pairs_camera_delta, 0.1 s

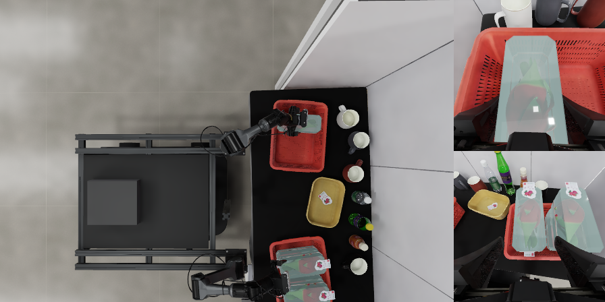R 260 539 1738, 69 -11 72, 16 99 0, 98. L 350 -136 1921, 56 6 82, -7 100 -2, 85. Camera 2011, -2 -1 -100

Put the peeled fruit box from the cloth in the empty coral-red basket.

R: position x=+0 y=+0 z=+0 grip=+1 | L: position x=+0 y=+0 z=+0 rotation rx=+0.1 ry=+0.0 rz=+0.0 grip=-10
